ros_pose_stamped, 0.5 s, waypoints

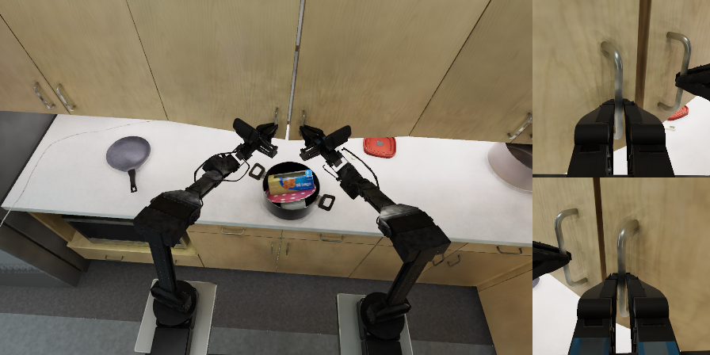R 536 -60 427, 81 59 1, 59 -81 0, 7. L 540 38 424, 80 -60 0, -60 -80 0, 7. Camera -176 42 1183, 56 1 -83, 5 -100 2
right_pose: {position: {x: 0.5359, y: -0.0596, z: 0.4271}, orientation: {x: -0.670, y: -0.218, z: -0.674, w: 0.221}}
right_gripper: {position: 0.0075}
left_pose: {position: {x: 0.5403, y: 0.0378, z: 0.4241}, orientation: {x: 0.672, y: -0.224, z: 0.670, w: 0.223}}
left_gripper: {position: 0.0073}

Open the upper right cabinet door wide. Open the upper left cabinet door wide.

right_pose: {position: {x: 0.3797, y: -0.1240, z: 0.4228}, orientation: {x: -0.680, y: -0.234, z: -0.655, w: 0.231}}
right_gripper: {position: 0.0000}
left_pose: {position: {x: 0.3873, y: 0.1028, z: 0.4203}, orientation: {x: 0.681, y: -0.238, z: 0.652, w: 0.234}}
left_gripper: {position: 0.0000}
